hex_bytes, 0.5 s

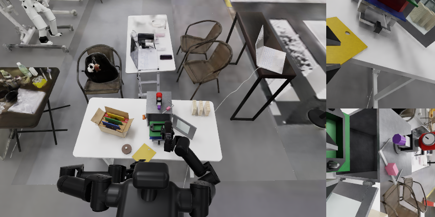R 54 1163 607, -2 55 84, 100 0 2, 44. L -112 1322 391, 50 61 62, 26 58 -77, 29. Camera 1380, 2 83 56, 100 -2 0

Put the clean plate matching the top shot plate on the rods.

80080080080080080093489A93484AB168B1B0FBD3
